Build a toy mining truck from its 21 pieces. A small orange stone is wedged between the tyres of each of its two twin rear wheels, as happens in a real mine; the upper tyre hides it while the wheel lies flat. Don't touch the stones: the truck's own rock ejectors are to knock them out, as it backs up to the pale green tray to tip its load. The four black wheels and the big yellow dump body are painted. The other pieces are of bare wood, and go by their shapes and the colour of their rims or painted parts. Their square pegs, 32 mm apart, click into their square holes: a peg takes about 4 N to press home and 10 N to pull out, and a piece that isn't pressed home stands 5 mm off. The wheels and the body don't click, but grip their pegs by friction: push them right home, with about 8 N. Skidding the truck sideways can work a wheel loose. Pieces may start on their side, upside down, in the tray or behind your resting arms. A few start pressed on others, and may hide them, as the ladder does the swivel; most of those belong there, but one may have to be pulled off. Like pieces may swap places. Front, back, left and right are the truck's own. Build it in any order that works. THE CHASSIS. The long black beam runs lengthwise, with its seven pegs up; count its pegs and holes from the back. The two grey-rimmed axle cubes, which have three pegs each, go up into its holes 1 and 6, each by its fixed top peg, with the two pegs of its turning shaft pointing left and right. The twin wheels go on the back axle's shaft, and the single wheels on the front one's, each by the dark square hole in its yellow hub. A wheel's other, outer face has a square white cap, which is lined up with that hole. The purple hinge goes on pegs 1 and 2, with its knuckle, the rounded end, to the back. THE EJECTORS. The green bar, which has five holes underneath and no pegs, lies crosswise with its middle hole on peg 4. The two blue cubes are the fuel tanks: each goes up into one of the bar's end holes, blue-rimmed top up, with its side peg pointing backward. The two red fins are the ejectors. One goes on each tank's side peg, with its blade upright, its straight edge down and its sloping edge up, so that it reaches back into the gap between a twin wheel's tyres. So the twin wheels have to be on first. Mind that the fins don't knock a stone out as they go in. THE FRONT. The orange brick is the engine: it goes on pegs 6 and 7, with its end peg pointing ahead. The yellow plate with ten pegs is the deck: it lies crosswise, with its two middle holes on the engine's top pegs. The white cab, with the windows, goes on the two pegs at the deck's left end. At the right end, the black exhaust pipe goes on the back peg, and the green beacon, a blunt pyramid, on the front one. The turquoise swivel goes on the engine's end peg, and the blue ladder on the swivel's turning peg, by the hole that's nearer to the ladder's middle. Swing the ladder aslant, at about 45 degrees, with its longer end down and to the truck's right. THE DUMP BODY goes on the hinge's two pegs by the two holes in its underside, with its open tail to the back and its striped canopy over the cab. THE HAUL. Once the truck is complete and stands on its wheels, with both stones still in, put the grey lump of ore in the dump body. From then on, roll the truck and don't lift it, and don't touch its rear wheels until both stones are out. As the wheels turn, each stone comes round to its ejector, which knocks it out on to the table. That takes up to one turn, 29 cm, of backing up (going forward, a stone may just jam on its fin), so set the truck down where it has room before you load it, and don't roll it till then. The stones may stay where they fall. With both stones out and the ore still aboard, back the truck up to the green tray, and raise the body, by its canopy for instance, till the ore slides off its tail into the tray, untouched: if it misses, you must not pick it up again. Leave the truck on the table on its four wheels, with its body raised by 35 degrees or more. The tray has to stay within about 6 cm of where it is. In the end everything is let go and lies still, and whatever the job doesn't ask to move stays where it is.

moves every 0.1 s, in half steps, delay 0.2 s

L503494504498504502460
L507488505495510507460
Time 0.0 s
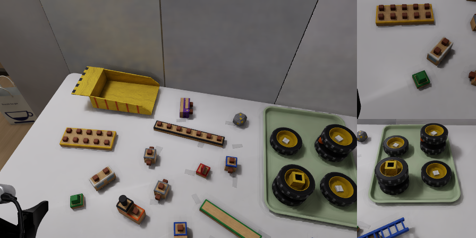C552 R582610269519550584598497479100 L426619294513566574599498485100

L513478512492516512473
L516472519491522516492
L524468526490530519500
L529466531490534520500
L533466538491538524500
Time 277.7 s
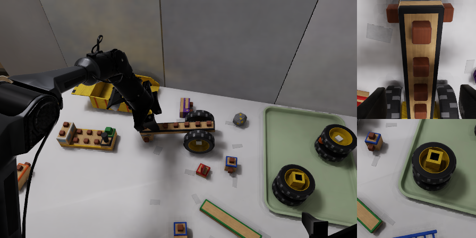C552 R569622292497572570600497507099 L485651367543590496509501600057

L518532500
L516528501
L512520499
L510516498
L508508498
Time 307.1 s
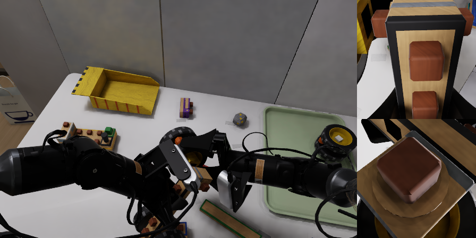C552 R502624322408521533482402511090 L499629302557581510541482411031

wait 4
R498504500
R500502498
R501500494
R503498493
R504498491
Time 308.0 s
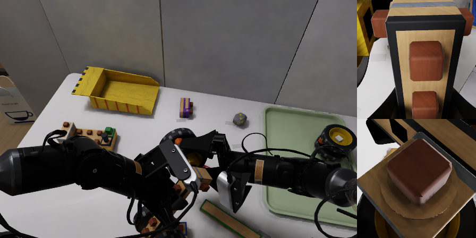C552 R502625321408521533482402512090 L499629302557581510541482411031

R504494489
R504492489
R505490493
R503490493
R503490495
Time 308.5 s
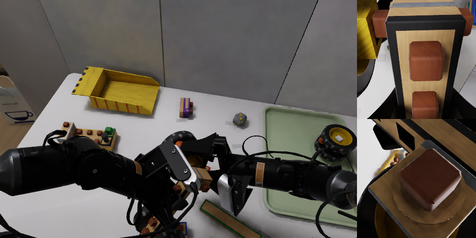C552 R503625320408522532481403513090 L499629302557581510540482410031

R503490495
R501490496
R501490496
R501492496
R501492496
R501492496
R501490496
R501490496
R501492496
R501492496
R500492500
R497494505
R494492509
R493490514
R495488513
R496490511
R498494509 L501500496
R497496507 L501500496
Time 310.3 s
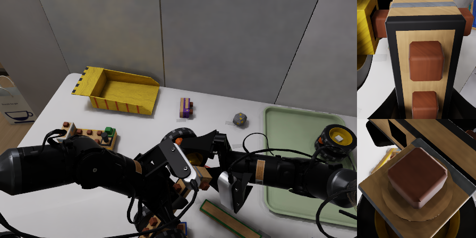C552 R503624321408521533482402511090 L499629302558581510542481411031

R499496504 L501500496
R500496502
R502496500
R502496498
R503496495
R503496493
R505494493
R505494493
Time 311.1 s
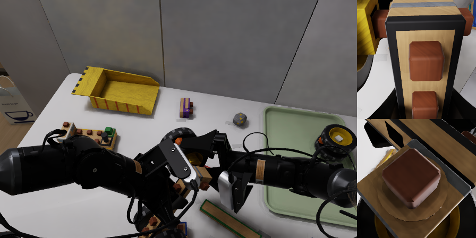C552 R503624321408521532482402512090 L499629302557581510542481411031

R503494495
R501494496
R500494498
R500494498
R500494498
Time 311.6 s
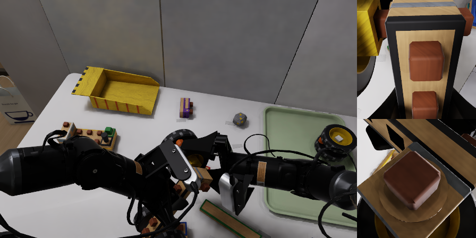C552 R503624320408521532482402512090 L499629302557581510541482410031

R502494500
R502494500
R500494498
R500494498
R500494498
R502494498
R500494498
R500494500
R501494496 L500500502
R501494494500498500490 L499502504
R500494490 L499502504
R499494488 L499502506500498500490
R499494486500496500490 L499502506
R499494486 L499502506
R501494484 L498502509
R500496482500496502490 L498504511500494498490
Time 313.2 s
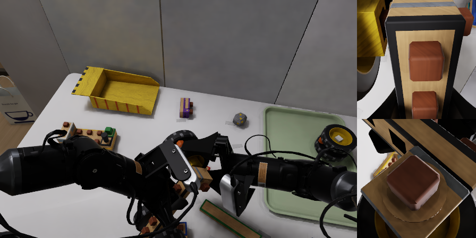C552 R503624319408522532481402512090 L499629302557581510540483410031

R498496480 L498504511498492498490
R497496478500494502490 L497504515498492500490
R497494476500494502490 L495504517498490500490
R497494474500492502490 L496504519500490498490
R496494472500492502490 L496504521500488498490
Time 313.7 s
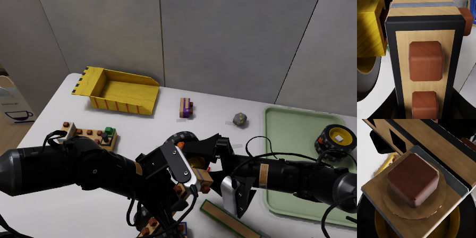C552 R504624318408522532481403512090 L499629301558581509538483409031

R496494472500492502490 L495504524500488498490
R497494474501492504490 L495504524500488498490
R495494477501492504490 L495504524500488498490
R495492478501492504490 L497502523500488498490
R494494479500492502490 L497502523500488498490
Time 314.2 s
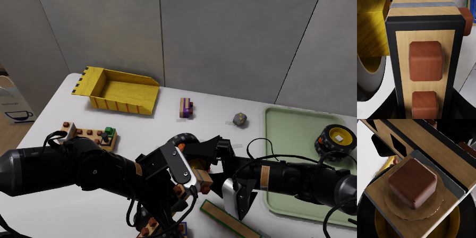C552 R504624317408522532481403512090 L499630301557581509538483409031

R494494479500492502490 L497502523500488498490
R494492479500492502490 L497502523498488498490
R497494486500496502490 L498502519498490498490
R496494493 L499500515498490498490
R498496498500498502490 L500500510498492498490
R499496496 L500500510498492498490
R498496502500500502490 L501500506498492498490
R499496506500502502490 L502498502496494499490
R499496506 L502498502496494499490
R499498506 L501500504
R499498506
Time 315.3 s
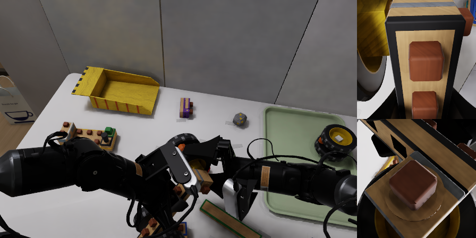C552 R504624317408522532481403512090 L499630301557581509539483409031

R499496506
R499496506
R497496505
R497496505
R499498504
R499496506
R499496506
R497496505
R497496505
R499496504
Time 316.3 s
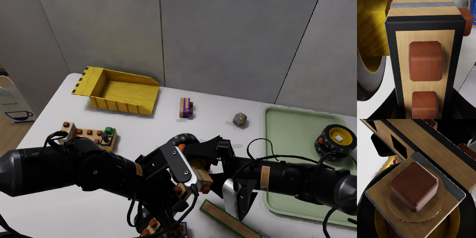C552 R504624317408522532481403512090 L499630301558581509540482410031

R499496504
R499496504
R498500502 L500500500
R500502502 L502502498
R498502502500500500514
R498502500500500500511
R498500500500500500509
L503498495504508499490
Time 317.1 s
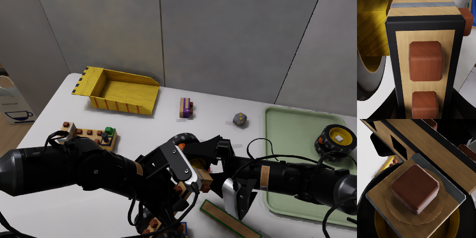C552 R504624318408521532482402512094 L499630302557581509542480412031

R501504504 L503496495506508499490
R501504504 L503496495506508499490
R501502504 L503496495504506499490
R501504504 L503496495504506499490
R501504504 L503496493504506499490
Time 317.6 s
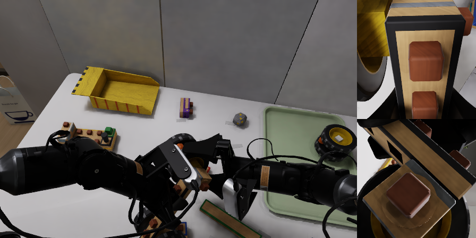C552 R504624317407521532482402511099 L499630302557582509543480412031

R501504504 L503496495504506499490
R501504504 L503496495504506499490
R500504502 L503496495504506499490
L503496495504506499490
R500502502 L503496495504506499490
R501504504 L503496495504506499490
R501504504 L503496495
R503502504 L502496498
R501504504 L502498498
R501504504 L502498498
L502496498
R500504502 L502496498
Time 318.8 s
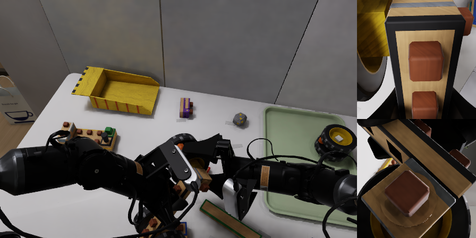C552 R504623317407521532482402511099 L499630302557582509542481411031

R501502504 L502496498
R516500497 L487500505500496500490
R531498491500500500500 L472502512502490500490
R556496482 L454502524502482502490
R572494473 L442500537505476503490
R556500476 L458494531504480501490
R552510483500508490500 L462494545504476501490
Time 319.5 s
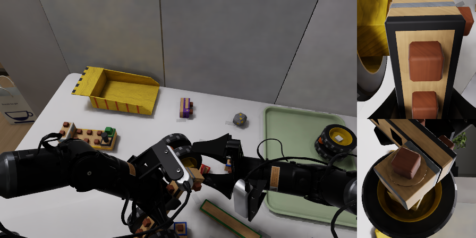C552 R510622317407519532483402510099 L494632304555583513546482413031

R553518491503518483500 L459496560503472504490
R546520496503518483500 L464496554503474504490
R546528513506522478500 L472498563501474506490
R544532523507526474500 L480500572502474508490
R540530524505526476500 L488500568501476506490
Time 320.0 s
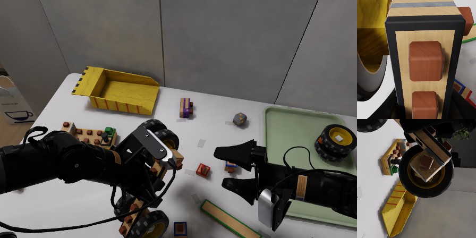C552 R519621314410522537480402509099 L486632312550584523560486421031

R550530534507532474500 L493500575501478506490
R560530543506536472500 L498500580501478506490
R571532548508540468500 L505496581501480506490
R578532549505540466500 L507496572501484504490
R586532547505540464500 L508496558503488504490
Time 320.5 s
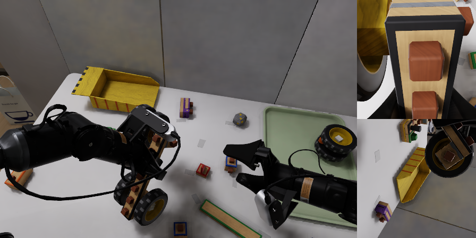C552 R528626320423533555464407507099 L484633327541586531573489433031

R590530547503540465500 L508496545502490502490
R595528543501540465500 L504496528500494500490
R597526541499540465500 L501494516
R571518528499530474500 L500494510
R573514527497530474500 L501494506
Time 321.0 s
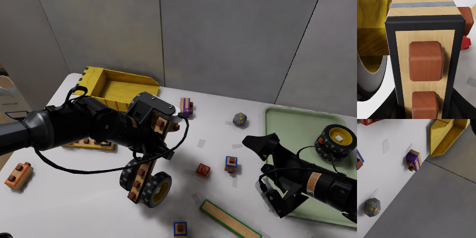C552 R543632329447546572447417514099 L486634336537587534578491438031

R582512530496532472500 L501494504
R567508525497526478500 L501494504
R574510521495526475500 L501494504
R585514523492530473500 L501494504
R571512518491526477500 L501492504
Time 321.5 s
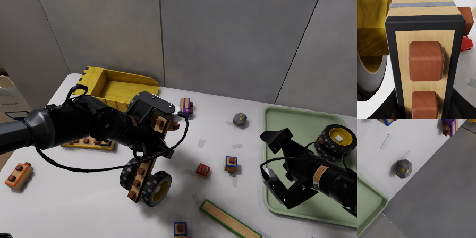C552 R555635334469554578437427525099 L486634337536587534578491439031

R577516516489528476500 L501494504
R585522515484532475500 L500496502
R570520510485526479500
R575522507483528477500
R583524507479530476500
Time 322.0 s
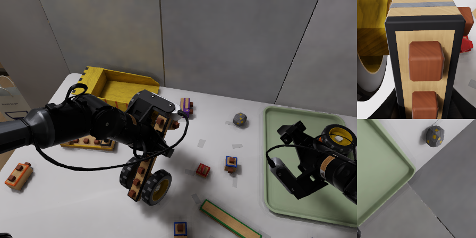C552 R567636338488559580432437537099 L486633337536587534578491439031

R596524508473534471500
R599524506471536469500
R597524502468534472500
R592522501466536474500
R584520501463534477500
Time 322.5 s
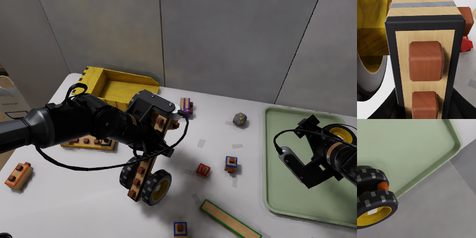C552 R582639341513568572431454556099 L486633337536587534578491439031

R578520500459534480500
R568518502458532484500
R558516504459530488500
R546514513464526493500
R536512517468522494500
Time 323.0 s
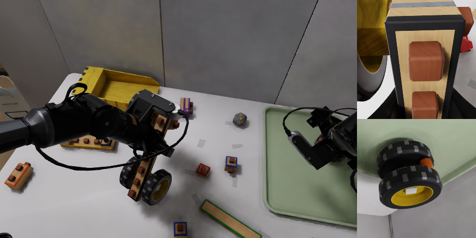C552 R598641345538579548442480579099 L486633337536587534578491439031

R525510511475516497500
R520512508481512498500
R517514505485510499500
R515514505488508501500
R513514503490508500500
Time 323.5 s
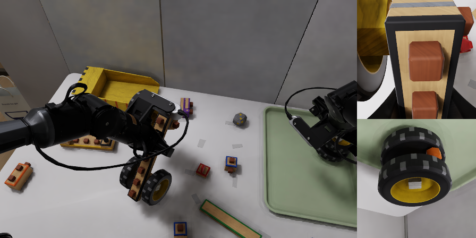C552 R603643351543584533450492586099 L486633337536587534578491439031

R512512499490506500500
R513514495489506498500
R513516495491506498500
R513518495492506500500
R513514493492504500500
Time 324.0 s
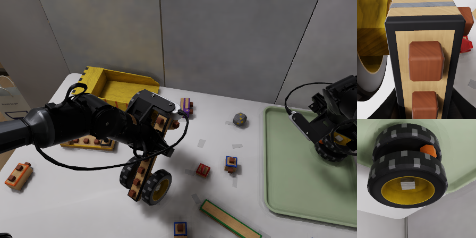C552 R604644355544585530452494587099 L486633337536587534578491439031

R512508489493504497500
R508506488493504497500
R508506488494504499500
R508506488493504497500
R508506488493504497500
R508504488494504499500
R508504488493504497500
R508504488493504497500
R508506488494504499500
R508506488493504497500
R508504488493502497500
R508504488494504499500
R512508477487506497500
R518510470485508495500
R519512465481508496500
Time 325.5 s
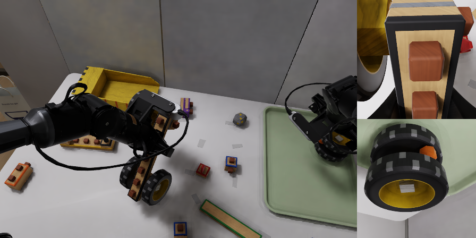C552 R605646355544585529452494588099 L486633337536587534578491439031

R516510470485508495500
R513508477487506497500
R511506483491504496500
R510504488493504497500
R508502490493502497500
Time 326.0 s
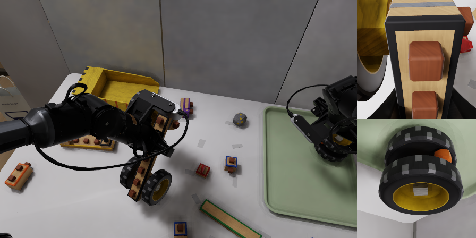C552 R606647353545586524454499589099 L486633337536587534578491439031

R507502492495502497500
R505502493
R505502495498502498500
R503502495
R504502497498500498500
R502500498
R502500500500500500500
R500500500
R500500500500500500500
R500500500
hold
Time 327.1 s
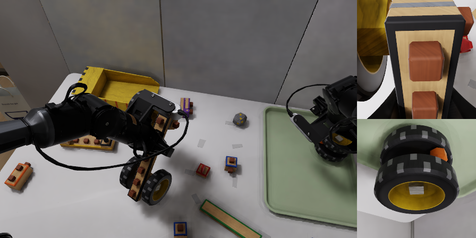C552 R606646354545586526453498588099 L486633337536587534578491439031

R501500496
R501500496
R501502496
R501502494
R501502494
R501502494
R503502493
R503502493
R503502493
R501502494
R501502494
R501502494
R503502493
R503502493
R501502494
R501502494
R508514498500502500500
R515526503
R521542504
R529554500
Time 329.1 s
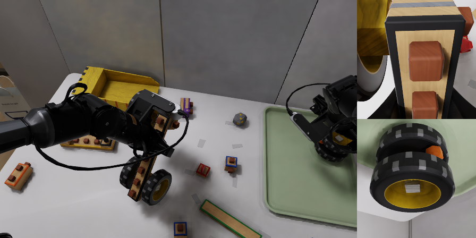C552 R606646355544585528453496588099 L486633337536587534578491439031

R531554500494502499500
R531550500493502497500
R526542499
R523532501
R521524502
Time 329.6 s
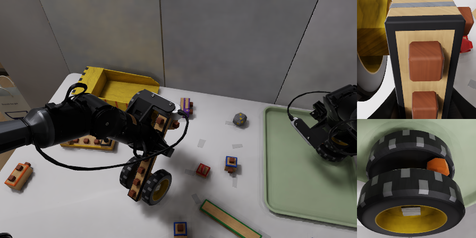C552 R610656356543586527454496588099 L486633337536587534578491439031

R518518500
R514510499
R512504499
R510502498500500498460
R510502498500500498460
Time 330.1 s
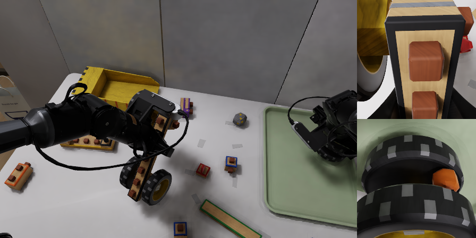C552 R612660357543586527454496588099 L486633337536587534578491439031

R507502496497500496460
R507502496497500496460
R507502496497500496460
R507492496
R508482498
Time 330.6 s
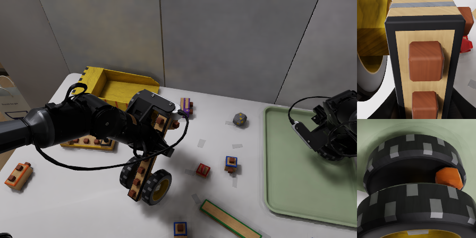C552 R612660357543586527454496588090 L486633337536587534578491439031

R507466496
R507452496
R507448494
R505442495
R505454495
R505468495
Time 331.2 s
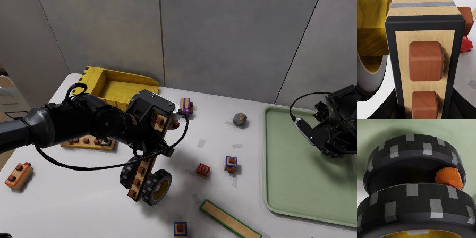C552 R612656358543586527453497588090 L486633337536587534578491439031

R505478495
R505482495
R505480495
R505480495
R505480495
R505482495
R505482495
R504484497
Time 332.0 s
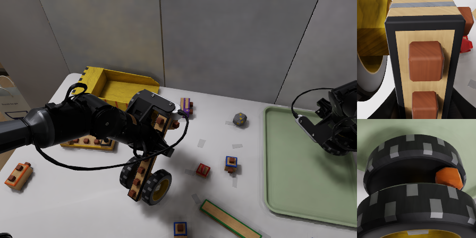C552 R612653358543586527453497588090 L486633337536587534578491439031

R504486499
R504486499
R504486499
R504488497
R504488497
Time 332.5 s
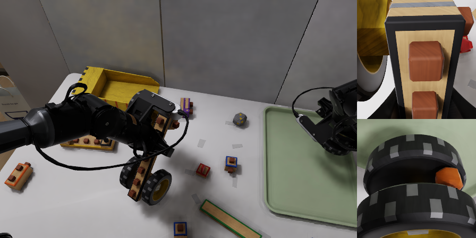C552 R613652358544586526453497588090 L486633337536587534578491439031

R504488497
R504488497
R502488498
R504488497
R502490500
R502492500
R502492500
R502492500
R502492500
R502492500
R502492500
R502494500
R502494500
hold
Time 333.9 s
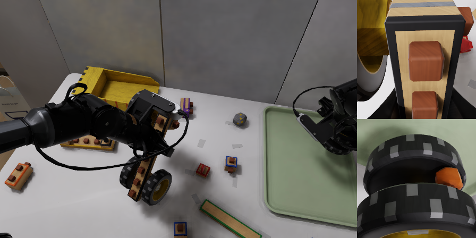C552 R613651357544586526453497588090 L486633337536587534578491439031

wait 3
R485496505503498504490 L509502504500502498490
R470492511508496507490 L519504510499504496490
R444494516513494514490 L524506515499506494490
R420498519516490519490 L526506517501506494490
R426506518516490517490 L519504514
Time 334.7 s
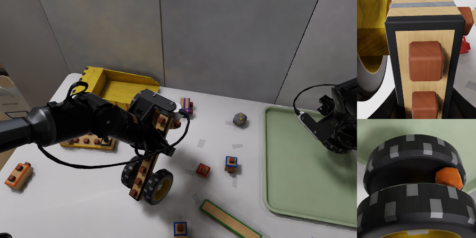C552 R612650357544586527454496589090 L487633338537587533578490438031

R420510517516492519490 L512502510
R415510514517492521490 L506502507
R405508516519490523490 L503502505
R429506513516492517490 L503502504
R426502509516494519490 L503502504
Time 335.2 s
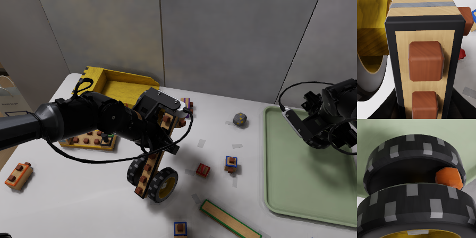C552 R597649360531587539450480584090 L490634339540586532576488436031

R420500507517494523490 L503502504
R405500506520494526490 L503502504
R424502508517496521490 L503502504
R423498504517496521490 L503502504
R418496501517496523490
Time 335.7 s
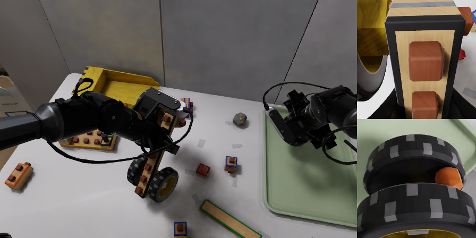C552 R584648362519586548449467580090 L490634339541586532576488436031

R406492499520496528490
R427494501515496523490
R426490497515498523490
R421488492518498525490
R410486488521498530490
